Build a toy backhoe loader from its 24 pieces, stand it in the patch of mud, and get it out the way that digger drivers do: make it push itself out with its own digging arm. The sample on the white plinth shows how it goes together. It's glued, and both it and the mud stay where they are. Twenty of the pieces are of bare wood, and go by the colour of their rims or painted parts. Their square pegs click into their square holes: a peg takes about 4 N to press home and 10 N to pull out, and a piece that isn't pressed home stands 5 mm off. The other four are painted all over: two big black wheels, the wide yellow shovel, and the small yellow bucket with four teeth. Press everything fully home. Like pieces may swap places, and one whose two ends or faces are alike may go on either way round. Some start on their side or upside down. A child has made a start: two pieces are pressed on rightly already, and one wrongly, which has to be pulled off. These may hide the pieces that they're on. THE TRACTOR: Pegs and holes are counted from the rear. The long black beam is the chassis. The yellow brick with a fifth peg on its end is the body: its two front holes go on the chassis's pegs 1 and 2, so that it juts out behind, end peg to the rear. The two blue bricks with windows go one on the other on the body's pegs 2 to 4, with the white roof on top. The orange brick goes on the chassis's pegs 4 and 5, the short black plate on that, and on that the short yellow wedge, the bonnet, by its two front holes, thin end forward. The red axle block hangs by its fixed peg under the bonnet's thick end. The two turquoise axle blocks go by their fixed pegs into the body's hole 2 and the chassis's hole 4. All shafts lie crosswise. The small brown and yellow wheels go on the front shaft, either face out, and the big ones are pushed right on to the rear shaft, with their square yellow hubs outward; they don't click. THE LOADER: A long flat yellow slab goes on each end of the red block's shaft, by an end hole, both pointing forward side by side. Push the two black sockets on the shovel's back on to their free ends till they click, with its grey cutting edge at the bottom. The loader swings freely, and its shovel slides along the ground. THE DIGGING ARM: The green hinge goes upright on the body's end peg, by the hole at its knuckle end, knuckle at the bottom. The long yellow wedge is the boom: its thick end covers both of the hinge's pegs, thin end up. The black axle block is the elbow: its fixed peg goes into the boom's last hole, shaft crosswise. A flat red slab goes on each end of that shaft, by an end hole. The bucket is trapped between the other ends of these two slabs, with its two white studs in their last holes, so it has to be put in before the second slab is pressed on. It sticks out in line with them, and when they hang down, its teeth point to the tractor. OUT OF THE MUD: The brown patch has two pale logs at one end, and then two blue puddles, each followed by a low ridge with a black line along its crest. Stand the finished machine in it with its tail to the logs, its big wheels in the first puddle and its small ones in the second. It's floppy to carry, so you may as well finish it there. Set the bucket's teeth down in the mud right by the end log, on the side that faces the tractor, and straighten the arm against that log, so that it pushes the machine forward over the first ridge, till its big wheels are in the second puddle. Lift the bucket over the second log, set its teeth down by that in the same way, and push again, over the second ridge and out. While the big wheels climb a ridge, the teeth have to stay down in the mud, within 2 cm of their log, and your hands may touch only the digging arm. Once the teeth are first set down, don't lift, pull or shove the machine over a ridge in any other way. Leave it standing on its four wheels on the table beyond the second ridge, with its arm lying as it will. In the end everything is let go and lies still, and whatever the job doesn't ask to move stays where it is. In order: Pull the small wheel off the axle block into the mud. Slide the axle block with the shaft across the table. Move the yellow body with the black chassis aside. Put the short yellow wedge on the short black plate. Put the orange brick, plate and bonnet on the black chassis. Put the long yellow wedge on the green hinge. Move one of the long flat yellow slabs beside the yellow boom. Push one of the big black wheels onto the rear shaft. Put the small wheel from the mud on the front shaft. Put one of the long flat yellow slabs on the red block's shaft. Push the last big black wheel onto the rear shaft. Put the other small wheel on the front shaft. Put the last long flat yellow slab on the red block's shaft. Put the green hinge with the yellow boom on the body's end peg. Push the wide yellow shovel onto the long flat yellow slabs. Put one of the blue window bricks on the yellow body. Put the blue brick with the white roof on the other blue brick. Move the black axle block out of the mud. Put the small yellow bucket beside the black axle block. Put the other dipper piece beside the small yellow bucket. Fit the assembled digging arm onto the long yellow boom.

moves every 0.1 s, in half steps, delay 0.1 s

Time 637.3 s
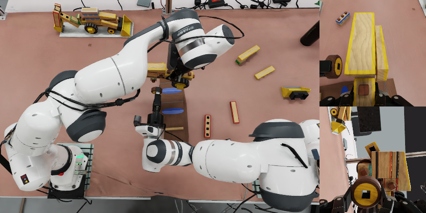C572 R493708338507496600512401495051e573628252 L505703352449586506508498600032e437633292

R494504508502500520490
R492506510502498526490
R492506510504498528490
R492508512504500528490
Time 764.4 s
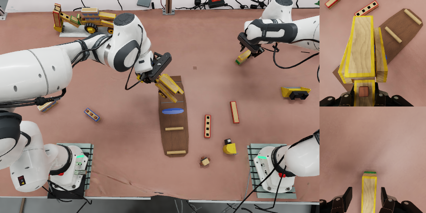C572 R618744405496600497440500580054e630612308 L492706348525596489437508422032e396599276

R494552502
R492552500
R492544500500504500500
R492532500
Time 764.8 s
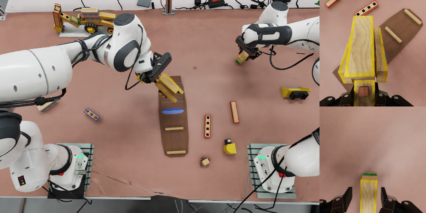C572 R618751405497600497441501580054e629615311 L492706348525596489437508422032e396599276

R490524500
R492518502
R492514502
R492514502
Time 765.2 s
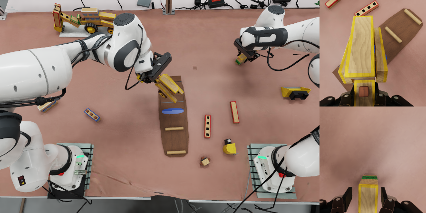C572 R618755405497600496441501581054e628617313 L492706348525596489437508422032e396599276

R492514502
R492514500
R492512500
R492508500
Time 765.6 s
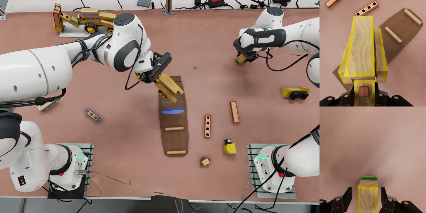C572 R617757405497600497441501581054e628618314 L492706348525596489437508422032e396599276

R492504502
R494502502
R494500502
R494502500
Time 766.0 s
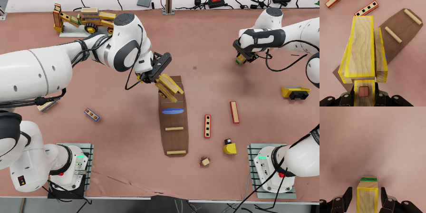C572 R617758405497600497441501581054e628618314 L492706348525596489437508422032e396599276

R496502500
hold
hold
hold
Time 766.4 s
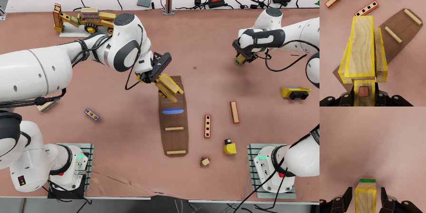C572 R616758405497600497442501581054e628618314 L492706348525596489437508422032e396599276

hold
hold
hold
R498498500500500502460
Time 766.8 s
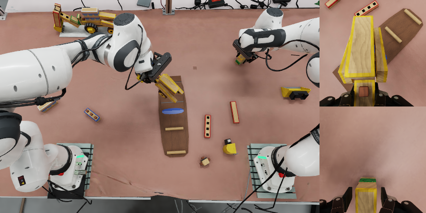C572 R617758405496600497443500582054e628618314 L492706348525596489437508422032e396599276

R498498500500500502460
R500498500500500500460
R502498500500498500464
R502500500500498500469
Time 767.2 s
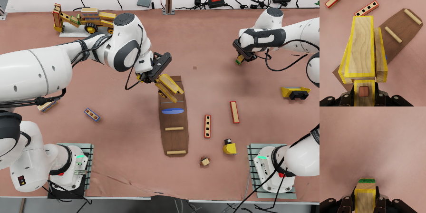C572 R616758405496600497443500582032e628618314 L492706348525596489437508422032e396599276

R502500500500498500469
R502500500500498500469
R502500500
R502500500
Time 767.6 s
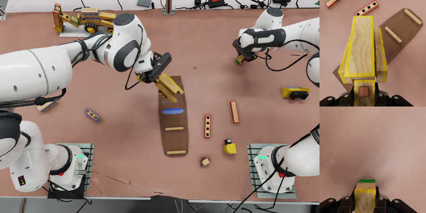C572 R616758405495600497443500582032e628618314 L492706348525596489437508422032e396599276

R502500498
R500500498
R500500498
hold
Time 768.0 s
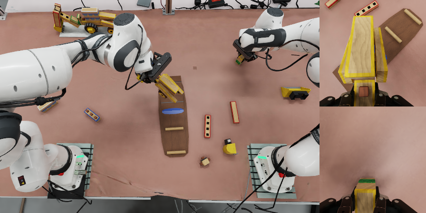C572 R617758405495600497442500582032e628618314 L492706348525596489437508422032e396599276

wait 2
L502500504500494502490
L502502508500488502490
L502504514500478504490
L504506520502468506490
L506508530504456508490
L508510538506448510490
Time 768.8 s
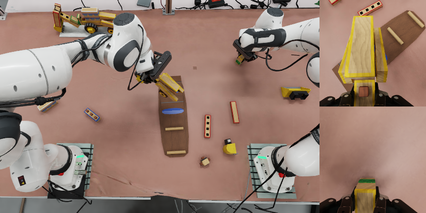C572 R617758405495600497442500582032e628618314 L492706349525596490445506417032e396599276

L510514540506444510490
L514516540506444510490
L516518540506444510490
L516518544506442512490
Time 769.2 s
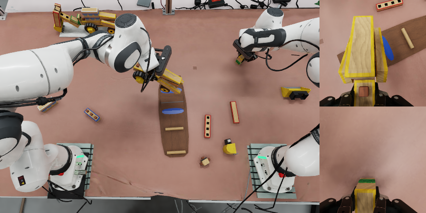C572 R617758405495600497442500582032e628618314 L491707353523597496465504406032e397599277

L516516546506442512490
L516516548506442512490
L515514550504442510490
L516514548504444510490
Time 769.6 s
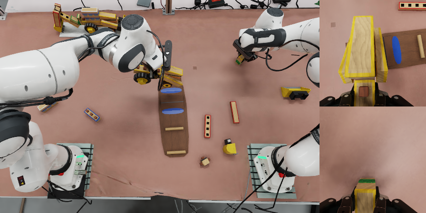C572 R617758405495600497442500582032e628618314 L492709357517598502496503400032e401601278

R498482498 L514514548502444512490
R498466500 L510514546502444514490
R484452506506492498490 L510514546500442514490
R470438510510482494490 L510514546500442514490
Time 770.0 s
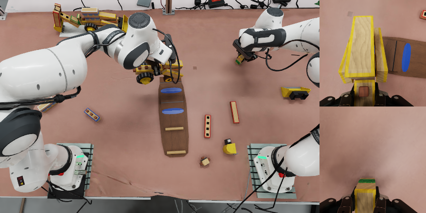C572 R616758405495600497442500582032e628618314 L492710362513599505520502402032e405603279

R452438516518470490490 L510514546500444514490
R438444517524462486490 L508514548500444514490
R430444515526458486490 L508512546500446512490
R430442513526458486490 L508512544500448512490
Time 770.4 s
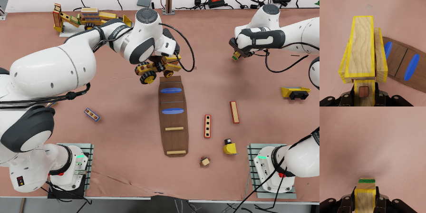C572 R609751408497600504434495575032e627615311 L493711366507600505546501411032e410606281

R450448509520466488490 L510510536500458510490
R454440508520468488490 L510510532500460508490
R454434508520466488490 L510510532498458508490
R458436508520470490490 L510510530498462506490
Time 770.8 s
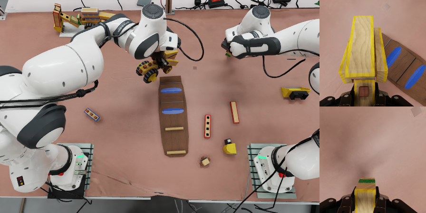C572 R597744410500599516420490559032e623612306 L492712371501600504567503425032e415609284

R450432502520468490490 L512510530496460504490
R444430499522466490490 L512512532496458504490
R446432497520468490490 L512512530496460504490
R442430493520468492490 L510512532496460504490
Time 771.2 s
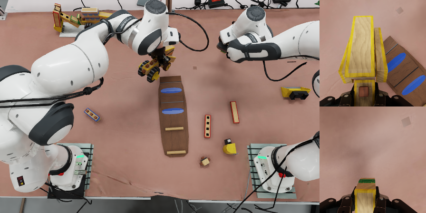C572 R587736411499597525412488545032e622610302 L492713374498600502579502439032e419612286

R440428493522468492490 L512512532496458504490
R442430493522468492490 L512512532496460504490
R440430487522468492490 L510512532496460504490
R436430483522468492490 L510512532496458504490
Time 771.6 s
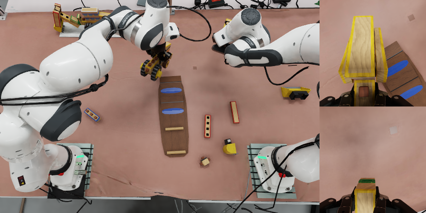C572 R578729411497594533406486531032e621607298 L492714377497600499588502452032e421615288

R438432481520470492490 L510512532494458502490
R436430477520470494490 L510512532494458502490
R436430475522470494490 L510512532496460502490
R436430475522470494490 L510512532496460504490
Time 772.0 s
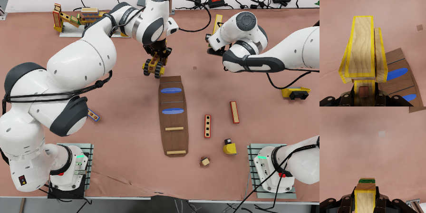C572 R567721408493591541402486515032e621605293 L492715380497600495595501470032e424618292

R436430469522470496490 L510512530496460502490
R436432465520470496490 L510512530494460502490
R434430463520470496490 L510512530494458502490
R458446474516480496490 L508512524496470502490
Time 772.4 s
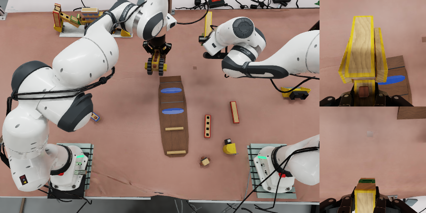C572 R554712403486586549401486495032e622603288 L492716384498600491599501490032e425622295

R458446472516480496490 L508512524498470502490
R456446470518478498490 L510512524498466502490
R446440461520474498490 L508510524496462502490
R460450470516482498490 L508510520496470502490
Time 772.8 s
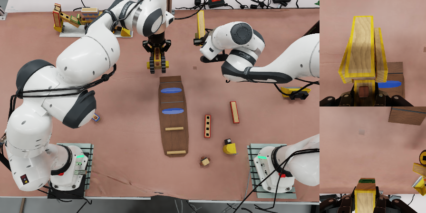C572 R545706399480582553402488481032e622601284 L492716387500599489600500504032e426624298

R458448464514482498490 L506510524496470502490
R454446460516480500490 L506512524496468500490
R446440451518474500490 L508512526496462500490
R460450462516482500490 L506512522496470500490
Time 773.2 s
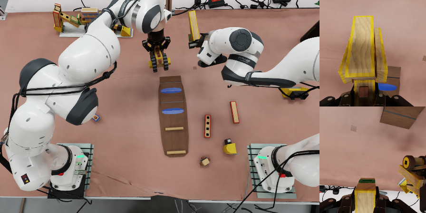C572 R537700393474579556405490469032e623600281 L492717389502599486598500518032e426626300

R462450456516480498490 L506512522496470502490
R460448452516480500490 L506512524496466500490
R453444446518476500490 L508512526496462500490
R464452456514482500490 L506512522496470500490
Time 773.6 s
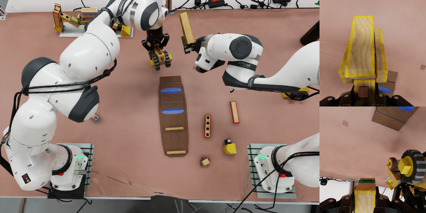C572 R529695386467575557410493457032e625599278 L492718392506599485595500532032e426628302

R464452454514482500490 L506512522496470500490
R466452454514482500490 L506510520496470500490
R466452452514480500490 L506510520496468500490
R476460462512486500490 L506510518498474502490
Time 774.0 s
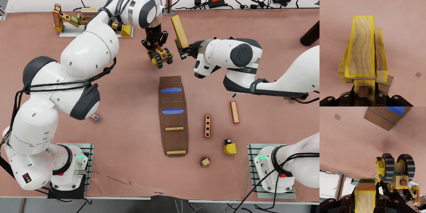C572 R523690380461572557415496448032e626598275 L492718394508598484590499543032e426629304

R478466470512486500490 L506510516498478502490
R482470476512488500490 L508510514498480502490
R482472480510490500490 L508510514498480500490
R484474484508492500490 L506510514498482500490
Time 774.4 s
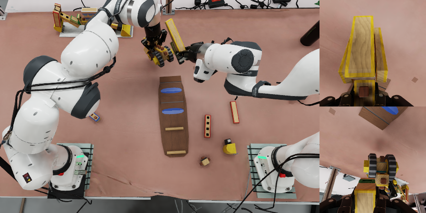C572 R518687374456569557420499440032e627598273 L492718396511598483585500552032e426630305

R488476488506496500490 L506508512498484500490
R490480496508496500490 L506508512500486500490
R490484504508496500490 L506508512500486502490
R488486510506498502490 L508510512500486502490
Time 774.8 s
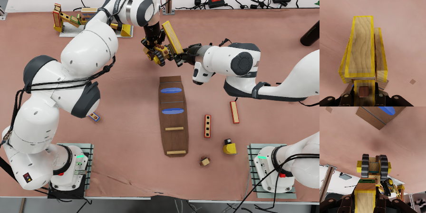C572 R516687371454569556422499437032e626598273 L491719397512598483583500556032e426630306

R488488516 L508510512500486500490
R486490520 L508510512500486500490
R488490522 L508510512500488500490
R488490522 L506510512500490502490
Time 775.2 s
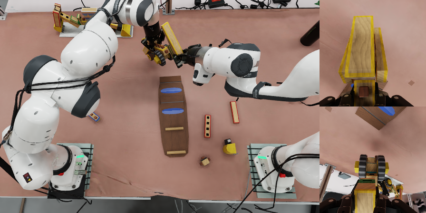C572 R515687370454568556423500436032e626598273 L491719397513598483581500559032e426631306

R488490522 L508510512500492502490
R488490522 L508510510500492502490
R488488522 L508508508
R488488522 L504506504
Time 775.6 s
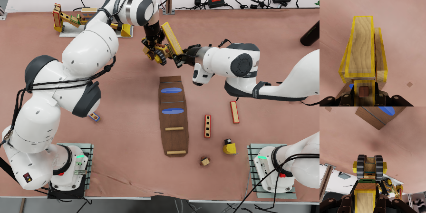C572 R515687370454568556423500436032e626598273 L492719398513598483579500561032e426631306

R490490520
R494496514
R496500506 L498496496
L498496496
